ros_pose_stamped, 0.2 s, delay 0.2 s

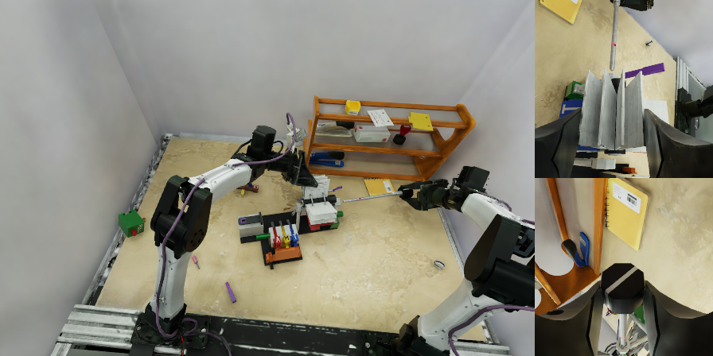R 457 -388 109, 68 18 -71, -68 -18 -71, 38. L 418 -50 189, 9 -97 -24, -76 -22 62, 59. Camera -83 53 819, 62 4 -79, 8 -100 2
right_pose: {position: {x: 0.4569, y: -0.3881, z: 0.1088}, orientation: {x: -0.733, y: 0.562, z: -0.234, w: 0.304}}
right_gripper: {position: 0.0380}
left_pose: {position: {x: 0.4177, y: -0.0504, z: 0.1893}, orientation: {x: 0.725, y: -0.304, z: 0.289, w: 0.545}}
left_gripper: {position: 0.0592}

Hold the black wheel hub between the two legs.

right_pose: {position: {x: 0.4568, y: -0.3880, z: 0.1085}, orientation: {x: -0.733, y: 0.562, z: -0.234, w: 0.304}}
right_gripper: {position: 0.0234}
left_pose: {position: {x: 0.4201, y: -0.0459, z: 0.1800}, orientation: {x: 0.718, y: -0.304, z: 0.298, w: 0.551}}
left_gripper: {position: 0.0451}
